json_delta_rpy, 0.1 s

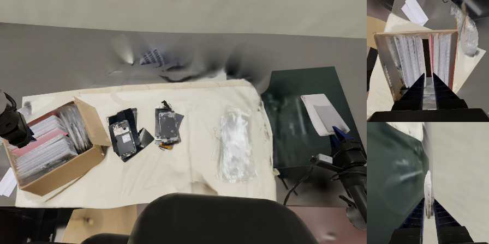R 413 -505 115, 93 14 -34, 34 1 94, 23. L 321 549 118, -8 13 -99, 82 57 1, 24. Camera 146 8 871, 33 2 -94, 6 -100 0

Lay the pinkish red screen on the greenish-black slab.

{"right": {"position": {"x": 0.1, "y": -2.6, "z": -1.2}, "grip": 0.00}, "left": {"position": {"x": -0.3, "y": 2.4, "z": -0.8}, "grip": 0.22}}
